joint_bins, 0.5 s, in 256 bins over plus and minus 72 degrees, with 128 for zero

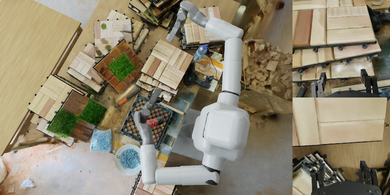R joints 104 79 -123 -58 20 -12 76, 361 -581 163, 4 17 -98, 98 -21 0, 72. L joints -79 21 98 -86 -57 22 -37, 364 -149 163, -15 -73 -66, -98 20 1, 72. Camera 364 106 1470, 5 -16 -99, -96 -29 0

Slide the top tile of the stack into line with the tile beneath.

121 127 125 127 131 128 118 255 123 95 133 147 128 154 133 255
